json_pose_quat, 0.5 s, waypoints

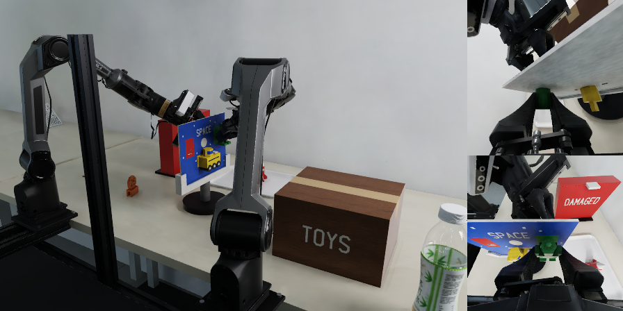R 377 -9 197, 2 76 -64, 100 -2 0, 44. L 375 44 200, 46 -76 -47, -70 2 -72, 26. Camera -507 -614 491, 79 52 -31, 55 -84 0
{"right": {"position": [0.377, -0.009, 0.197], "rotation": [0.295, -0.647, -0.635, -0.302], "gripper": 0.044}, "left": {"position": [0.375, 0.044, 0.200], "rotation": [0.021, 0.472, -0.715, 0.516], "gripper": 0.026}}

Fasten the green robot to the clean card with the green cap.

{"right": {"position": [0.376, -0.010, 0.197], "rotation": [0.296, -0.647, -0.634, -0.302], "gripper": 0.000}, "left": {"position": [0.374, 0.043, 0.200], "rotation": [0.023, 0.471, -0.715, 0.517], "gripper": 0.000}}
